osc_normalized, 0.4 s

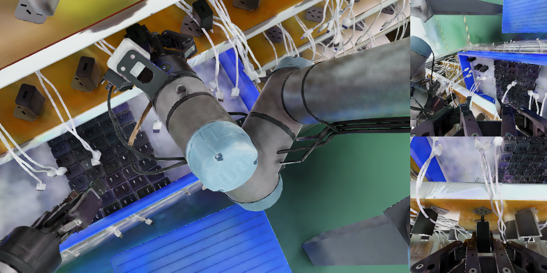R 511 -77 67, 88 0 -47, 0 100 0, 25. L 329 103 64, 44 -64 -63, 19 75 -63, 49. Camera 151 3 753, 23 -13 -96, -49 -87 0

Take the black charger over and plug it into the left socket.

[-0.001, -0.008, -0.061, 0.000, 0.000, 0.000, 0.77, 0.000, 0.000, 0.000, 0.000, 0.000, 0.000, -0.11]
